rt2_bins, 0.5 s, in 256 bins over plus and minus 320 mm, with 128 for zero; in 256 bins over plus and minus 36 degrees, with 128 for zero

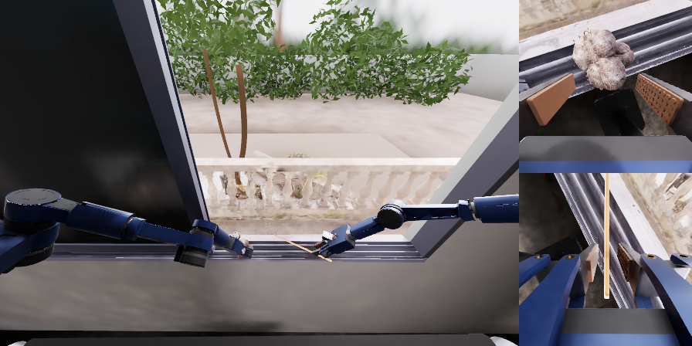R 440 -243 63, 23 44 -87, 89 -45 0, 27. L 429 80 64, 32 -20 -92, -36 -93 8, 75. Base. Camera 17 -1 757, 82 0 -57, -1 -100 0

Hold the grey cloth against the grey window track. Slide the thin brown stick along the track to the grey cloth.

0 129 129 122 128 128 127 178 130 126 122 128 128 128 0 128 128 128
